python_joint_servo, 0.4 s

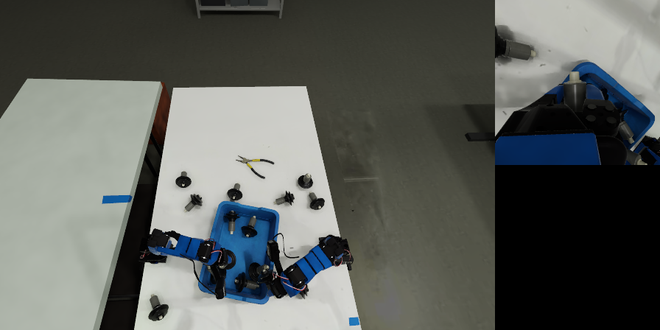R joints -30 18 -35 91 0, -145 -86 125, -16 23 -96, -48 83 28, 25. L joints 13 11 -23 89 25, -61 65 117, -4 -24 -97, -14 96 -23, 26. Camera -183 9 954, 50 -2 -86, 1 -100 2
right.servo_j([-0.515, 0.312, -0.607, 1.591, -0.003])
right.gripper.move(0.025)
left.servo_j([0.232, 0.186, -0.407, 1.552, 0.438])
left.gripper.move(0.026)

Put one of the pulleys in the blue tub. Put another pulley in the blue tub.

right.servo_j([-0.366, 0.316, -0.623, 1.593, -0.100])
right.gripper.move(0.008)
left.servo_j([0.171, 0.137, -0.076, 1.370, 0.263])
left.gripper.move(0.008)
